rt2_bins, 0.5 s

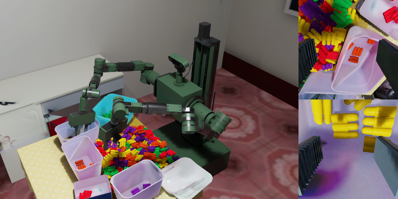R 730 -131 88, 24 6 -97, -97 -9 -24, 54. L 695 211 253, 14 -17 -98, 95 30 9, 62. Base. Camera 1170 1265 1306, -46 -68 -56, -83 56 0

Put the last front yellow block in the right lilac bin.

0 124 125 148 128 128 128 101 128 128 128 128 128 128 71 128 128 128
